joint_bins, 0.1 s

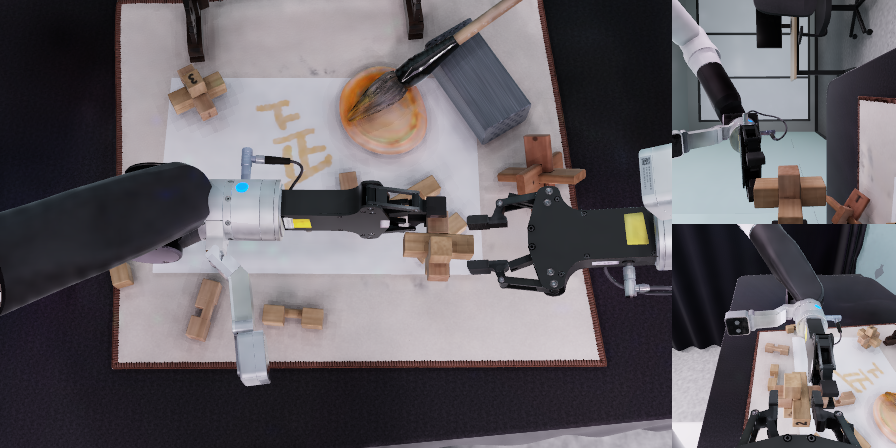R joints 64 71 -97 -97 63 -23 49, 343 -124 176, 6 97 -25, 100 -7 -1, 32. L joints -69 27 116 -67 38 -31 48, 386 -82 140, -5 -100 0, -1 0 -100, 17. Camera 143 -5 860, 31 1 -95, -3 -100 -2

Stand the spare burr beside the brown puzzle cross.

126 126 127 128 128 125 123 116 128 128 128 128 128 128 128 0
